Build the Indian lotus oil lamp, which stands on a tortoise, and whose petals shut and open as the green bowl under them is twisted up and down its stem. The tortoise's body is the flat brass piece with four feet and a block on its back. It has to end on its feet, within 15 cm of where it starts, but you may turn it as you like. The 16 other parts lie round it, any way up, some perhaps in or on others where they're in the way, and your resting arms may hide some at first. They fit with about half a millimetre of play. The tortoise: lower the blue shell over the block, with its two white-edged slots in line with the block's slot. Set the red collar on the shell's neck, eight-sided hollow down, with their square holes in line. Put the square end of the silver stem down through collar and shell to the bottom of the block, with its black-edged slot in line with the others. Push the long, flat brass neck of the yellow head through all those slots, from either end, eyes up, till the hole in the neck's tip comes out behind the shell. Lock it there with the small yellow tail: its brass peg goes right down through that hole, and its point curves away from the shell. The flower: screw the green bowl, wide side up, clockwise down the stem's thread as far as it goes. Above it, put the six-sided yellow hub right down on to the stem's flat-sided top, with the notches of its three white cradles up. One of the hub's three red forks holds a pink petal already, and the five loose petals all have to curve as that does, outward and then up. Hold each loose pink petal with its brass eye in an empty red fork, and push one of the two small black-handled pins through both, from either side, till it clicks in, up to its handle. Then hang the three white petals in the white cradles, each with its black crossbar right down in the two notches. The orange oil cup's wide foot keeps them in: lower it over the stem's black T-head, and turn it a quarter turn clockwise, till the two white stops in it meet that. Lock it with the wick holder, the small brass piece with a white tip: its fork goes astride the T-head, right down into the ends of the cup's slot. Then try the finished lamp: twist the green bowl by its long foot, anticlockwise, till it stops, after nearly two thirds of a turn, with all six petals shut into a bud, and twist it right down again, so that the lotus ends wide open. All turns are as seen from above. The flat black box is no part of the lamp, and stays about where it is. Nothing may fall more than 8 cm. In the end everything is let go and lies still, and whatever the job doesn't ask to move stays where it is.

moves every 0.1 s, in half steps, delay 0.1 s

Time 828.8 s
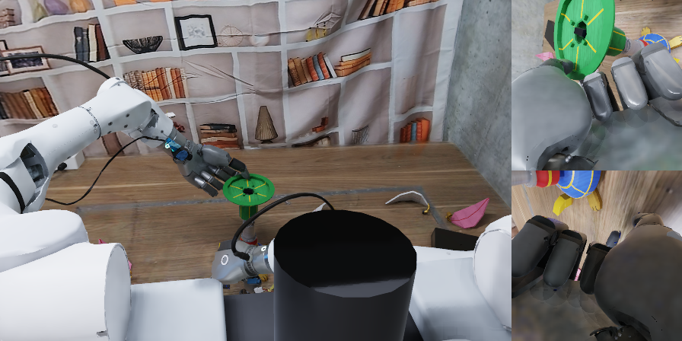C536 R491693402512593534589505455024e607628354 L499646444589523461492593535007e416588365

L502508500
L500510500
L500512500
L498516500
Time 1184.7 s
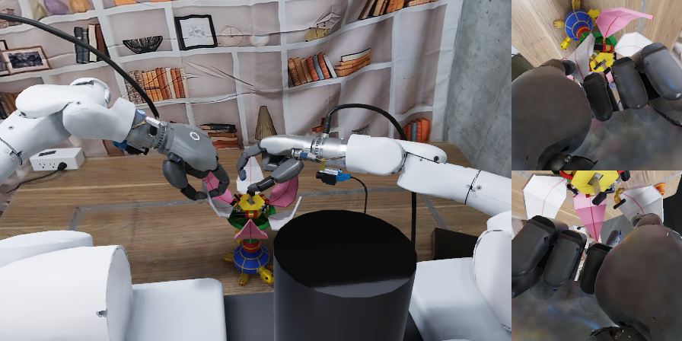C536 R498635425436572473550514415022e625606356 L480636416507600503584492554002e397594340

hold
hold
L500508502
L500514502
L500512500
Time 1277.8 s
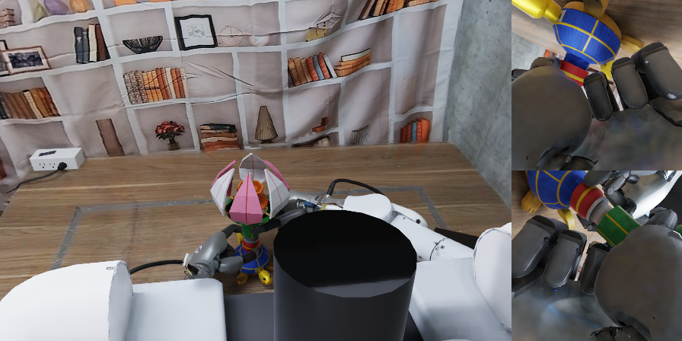C536 R501669429420536451541473413064e606631349 L500687431577549541453499588039e452649289

R507508511500466498500
R507510511500466498500
R509510515500482498500
R509508515
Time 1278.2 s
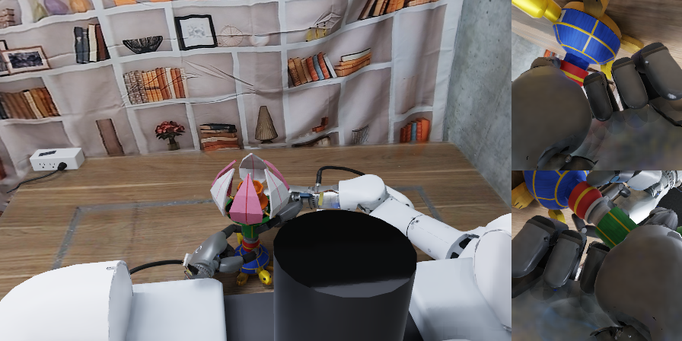C536 R500669429434536434561474425064e593628363 L500687431577549541453499588039e452649289

R508506505498502498463
R502504500498502500463
R502502500500500500489
R502502500500500500491
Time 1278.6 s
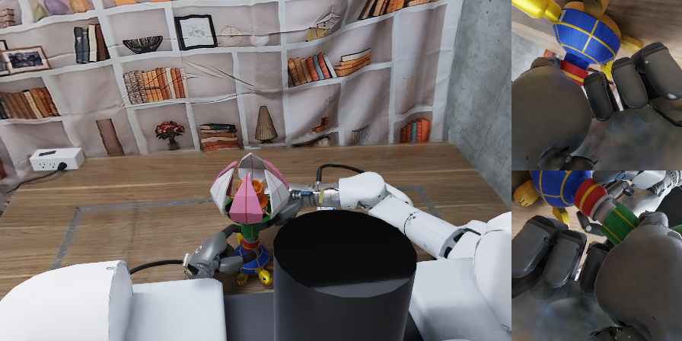C536 R501670431435536433561473426041e591626366 L500687431577549541453499588039e452649289

R502502502498500500491
R502502502498500500491
hold
hold
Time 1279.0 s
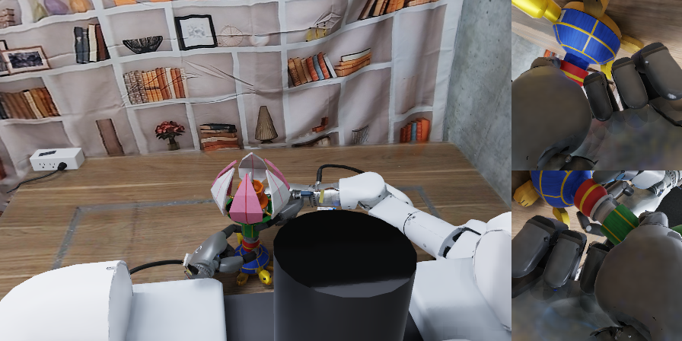C536 R501670431435536433561473426041e592627365 L500687431577549541453499588039e452649289

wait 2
R502504500500516498490
R504504502500532498490
R504504496500536500490
R504504496500536500490
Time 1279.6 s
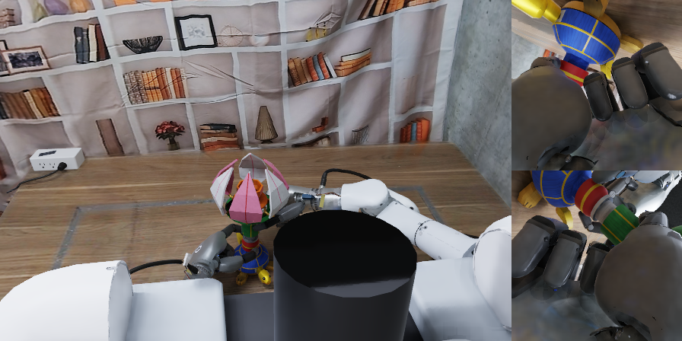C536 R501670431426536443551473418041e600629357 L500686431577550541453499588039e452649290

R504504496500536500490
R504502496500538500490
R504502498498538500490
R504502498498536500490
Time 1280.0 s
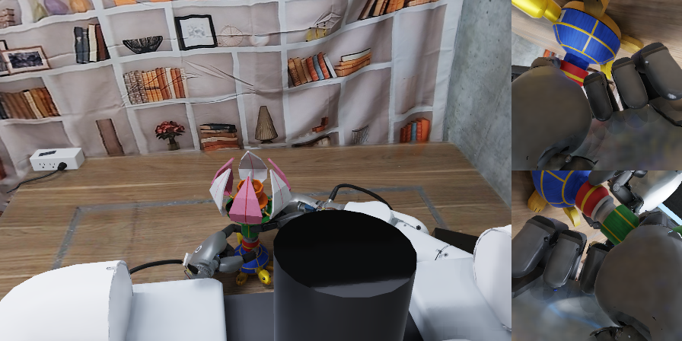C536 R501670431414536464527474407041e609633343 L500686431577550541453499588039e452649290

R504500498500536498490
R502500496500536498490
R502500496500536500490
R502500498498536502490
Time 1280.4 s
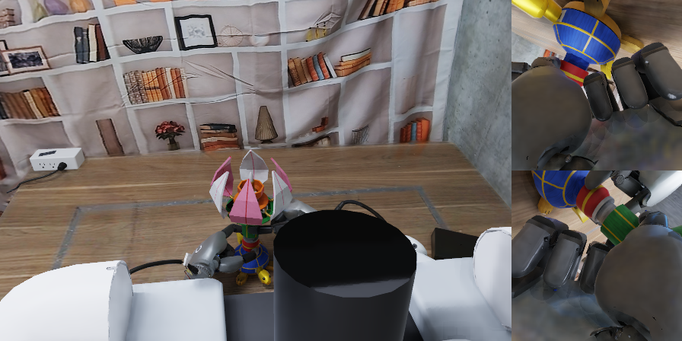C536 R501671431408536488502473404041e612636331 L500686431577550541453499588039e452649290

R500502496498536500490
R499502494500536500490
R499502494500536500490
R499502494498536502490
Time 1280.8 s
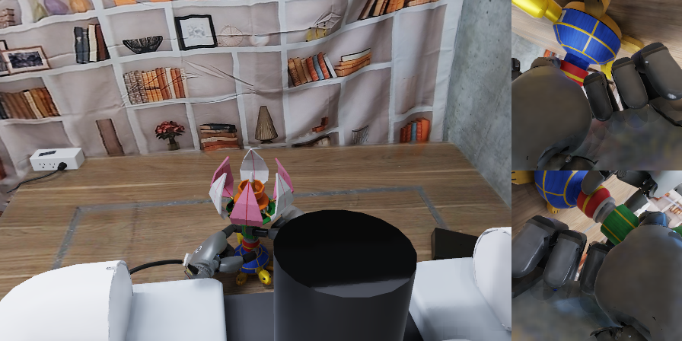C536 R501671430408536513477474406041e606641322 L500686431577549541453499588039e452649289

R498502496498536502490
R498504496498536500490
R500504498498520500490
hold
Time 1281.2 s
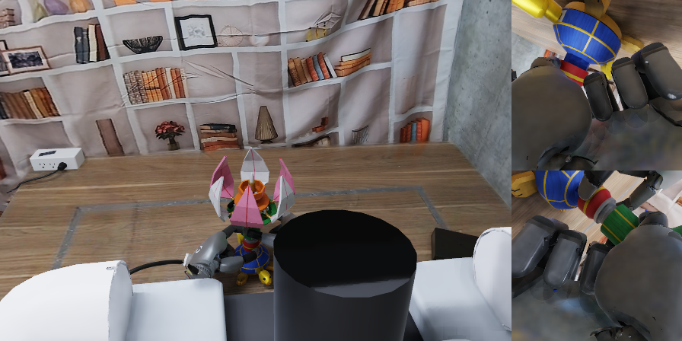C536 R501671430414536535455473415041e596646315 L500686431577549541454499589039e452649289

R502500500500500500529
R504500502500500500529
R504500502500486502515
R504500502500470502500
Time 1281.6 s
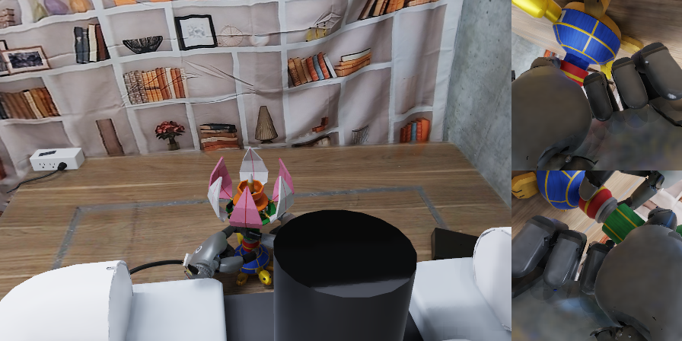C536 R501672430413536534456473415063e597646315 L500687431577549541453499588039e452649289

R511496511502466500500
R511490513502466500500
R507492511502466500500
R507492511502466500500
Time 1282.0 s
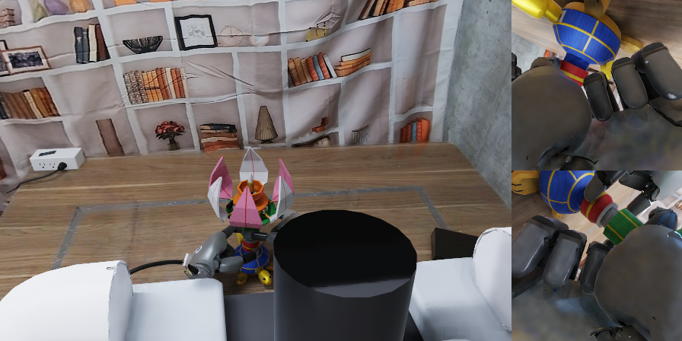C536 R501672429407536511478472407063e607641322 L500687431577550541453499588039e452649289

R505496509502466500500
R503498506502466500500
R503498506502464500500
R503498508500464500500
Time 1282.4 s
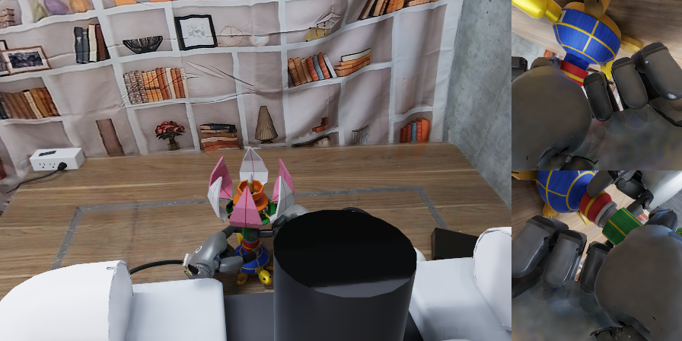C536 R501672429408536487503473404063e612636331 L500687431577550541453499588039e452649289

R505496513500466498500
R503496510502466500500
R501496510502466500500
R501498510500466500500
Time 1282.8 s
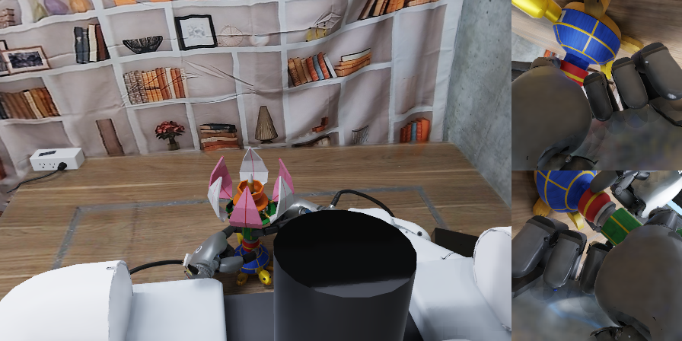C536 R501672429414536463528473408063e609633343 L500687431577550541453499588039e452649289

R501496510500464500500
R503496512500464500500
R505500513500466500500
R507502513500468500500
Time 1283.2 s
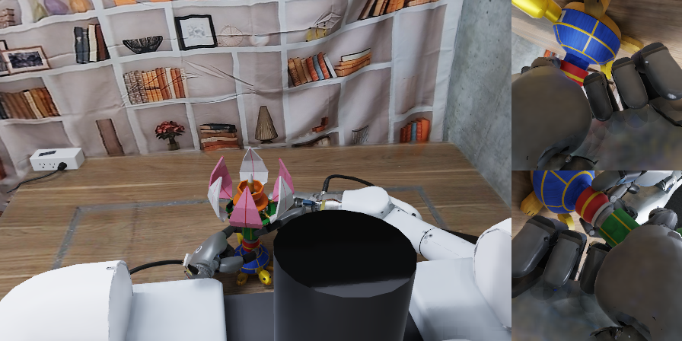C536 R501672429428536441552473419063e600630357 L500687431577550541453499588039e452649289

R505502513500482500500
R505502513
R504500504500500500463
R498498498500498500463
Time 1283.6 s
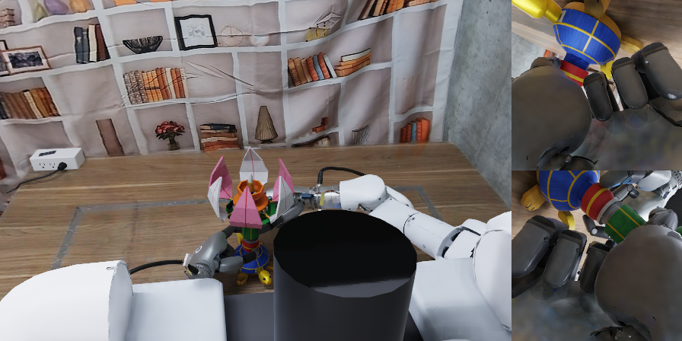C536 R502672431434536434560472425053e590626366 L500687431577550541453499588039e452649289

R498496498502500500488
R498496500502500500489
R498496498500500502489
hold
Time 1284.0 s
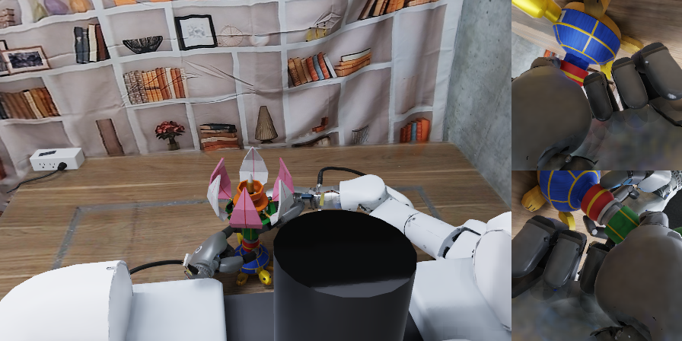C536 R502672431434536434560472425042e591626366 L500687431577550541453499588039e452649289

hold
hold
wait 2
R500498500500514500490
R500498500500530500490
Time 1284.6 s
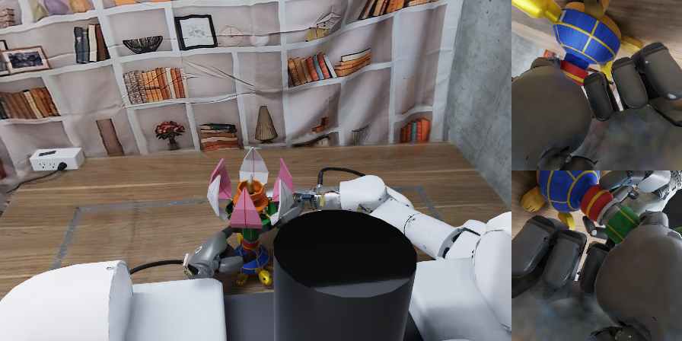C536 R502672431434536434560472425042e591626366 L500687431577550541453499588039e452649289

R498498496502534500490
R499496494502534500490
R498498496500536500490
R498498496500536502490
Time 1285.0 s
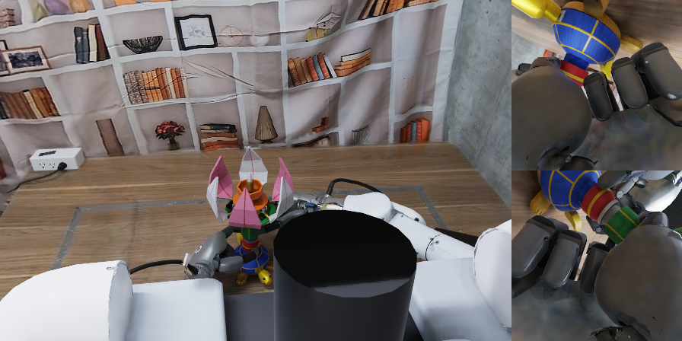C536 R502673431419536453539473412041e605631350 L500687431577550541453499588039e452649289

R500498496500536500490
R500498496500536500490
R498496498500536500490
R496494498500536500490
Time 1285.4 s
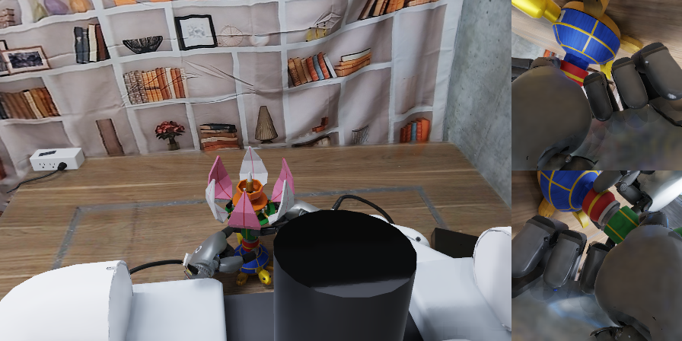C536 R501673431410536476514472405041e611634337 L500687431577550541453499588039e452649289

R498494498502536500490
R498496498502536500490
R496498496500536500490
R495500493500536500490
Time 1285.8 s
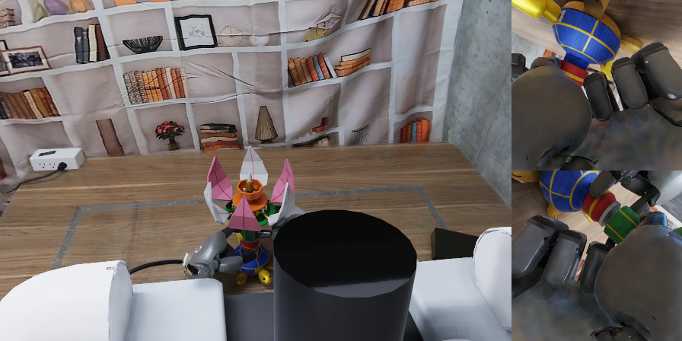C536 R501673430407536501488472405041e610638326 L500687431577550541453499588039e452649289

R495498493500536502490
R496498496500534502490
R496500496500534500490
R498500498500536500490
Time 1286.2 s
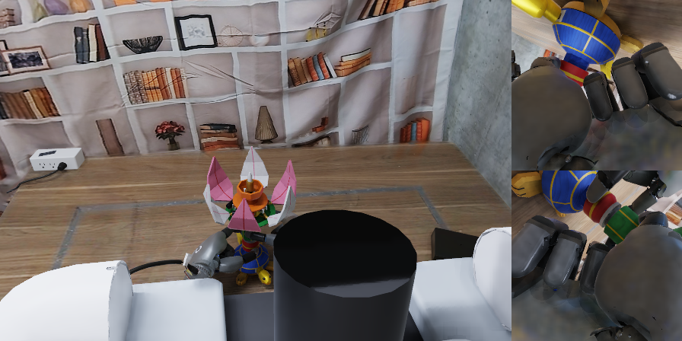C536 R501673430410536525464472411041e602644318 L500686431577550541453499588039e452649289

R498498498500520500490
R498498500
R500498502502500500528
R502496502502500500528
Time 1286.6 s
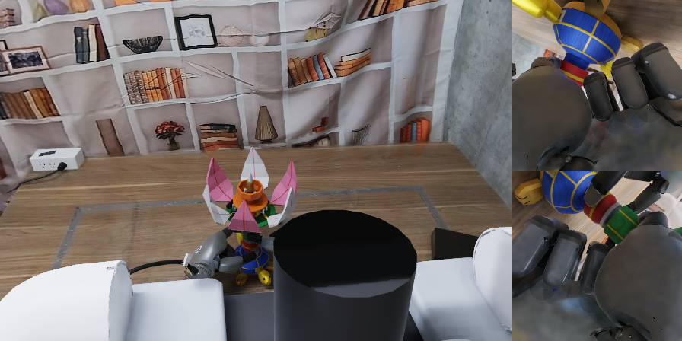C536 R501673430414536536453472416045e596647314 L500687431577549541453499588039e452649289

R504500502502484498515
R506504505500470498500
R513500511502466498500
R511498511502466498500
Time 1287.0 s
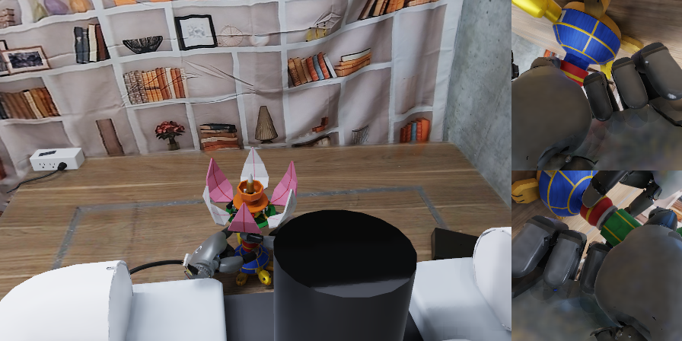C536 R500673429409535522467472410063e602644318 L500687431577549541453499588039e452649289

R513502511502466498500
R511502513502466498500
R511506509500468496500
R507508507500468496500
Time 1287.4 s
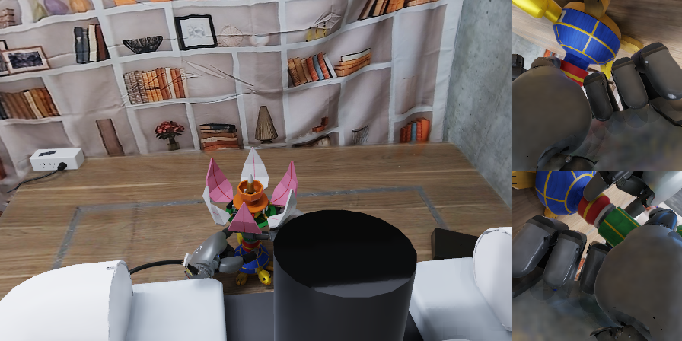C536 R500672429406535498492472404063e610638326 L500687431577549541453499588039e452649289

R507506507502466498500
R509508509500466498500
R509508511500466498500
R505506513500466498500
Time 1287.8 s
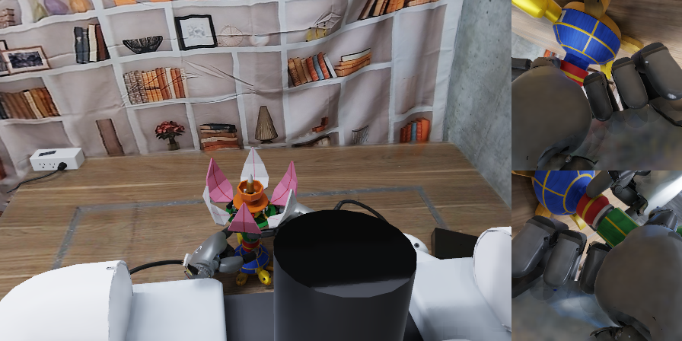C536 R500672429410535474517473405063e611634337 L500687431577549541453499588039e452649289

R505506513500466498500
R507506513500466498500
R509508513500468498500
R509508515500468498500
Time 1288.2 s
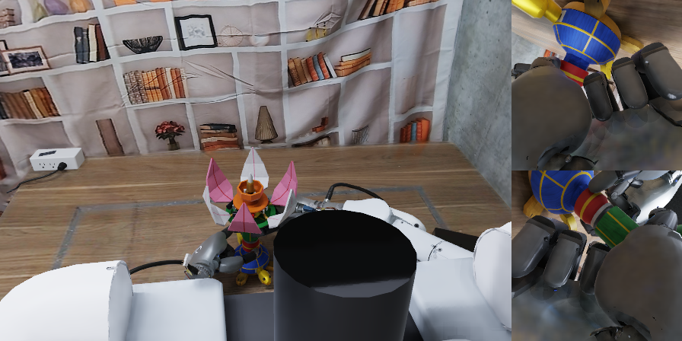C536 R500672429420535451541473413063e604631350 L500687431577549541453499588039e452649289

R509510513500466498500
R511510515500466496500
R511512515500484496500
R510510517
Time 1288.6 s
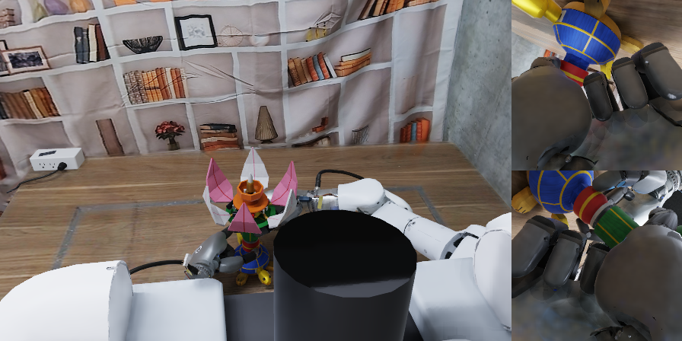C536 R500672430434536434561474425063e591627365 L500687431577549541453499588039e452649289

R510510505498502498463
R504506500498500498463
R502504500500500498488
R502504500500500500488
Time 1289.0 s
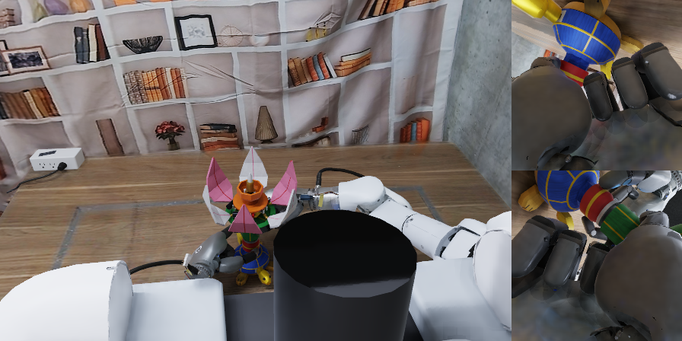C536 R501673431435536434561473425043e589626366 L500687431577550541453499588039e452649289

R502504500500500500488
R502504502
hold
hold
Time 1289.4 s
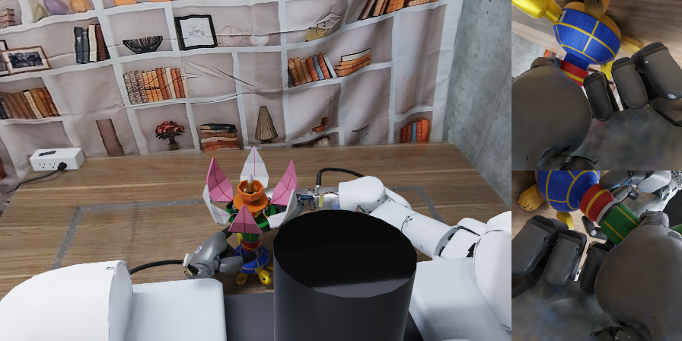C536 R501673431435536434561474425043e589626366 L500687431577550541453499588039e452649289

hold
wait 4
R504504500500516500490
R506506503498532500490
R504506496498538500490
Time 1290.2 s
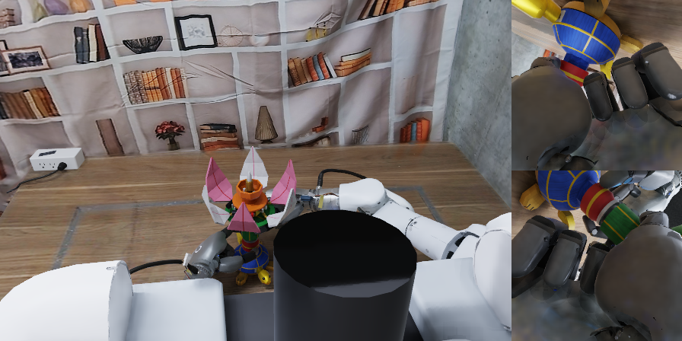C536 R501673431430536438556474421042e594628362 L500687431577550541453499588039e452649289

R504504496500538498490
R504504496498538498490
R504504496498538500490
R504504496500538500490
